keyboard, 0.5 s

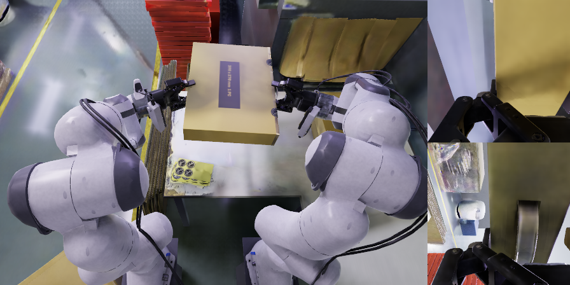R 221 716 629, -94 1 33, -2 -100 -1, 87. L -55 716 632, 92 0 39, 0 100 0, 72. Camera 1100, 2 87 50, 100 -2 0

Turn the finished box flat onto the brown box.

R> d39 r1 s6 L> x40
